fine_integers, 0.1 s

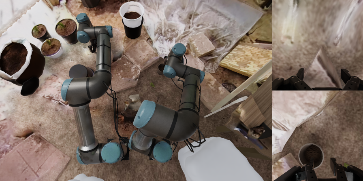R 574 -210 69, 5 11 -99, -100 6 -4, 43. L 757 281 40, -20 -20 -96, 71 -70 0, 88. Camera 80 -3 1160, 29 1 -96, -1 -100 -1
57381,-20982,6910,-20732,22035,718,4322,75732,28131,3977,27720,11573,-4074,8760

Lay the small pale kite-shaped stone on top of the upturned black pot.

57378,-20998,6883,-20734,22044,713,4357,75661,28229,2712,27542,11500,-4533,8755
